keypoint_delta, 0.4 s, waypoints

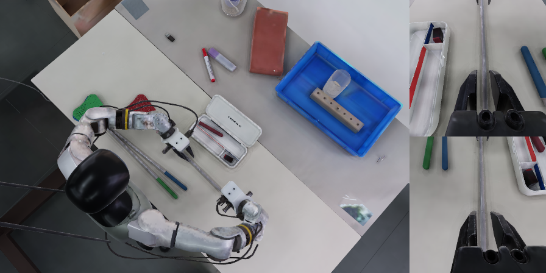R 78 1392 159, -46 77 44, 70 1 71, 19. L -45 1401 282, 58 58 -57, -70 -1 -72, 16. Camera 1431, 1 97 25, 100 -1 0

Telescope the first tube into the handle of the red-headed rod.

R517499484502504494508504500 L510506490510483495504483488
